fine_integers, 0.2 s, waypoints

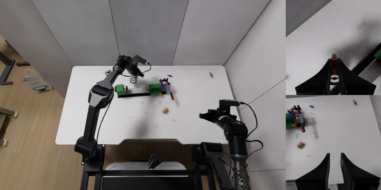R 170 -315 255, 64 -2 -77, -5 -100 -2, 19. L 516 74 93, 27 -25 -93, -61 -79 4, 10. Camera -126 32 1012, 46 0 -89, 0 -100 0
16976,-31545,25547,29540,-831,10626,1924,51564,7419,9276,27927,-9308,5061,1001

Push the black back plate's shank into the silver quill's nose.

16949,-31538,25575,29626,-800,10574,1922,48564,6418,10276,25031,-13001,4942,0
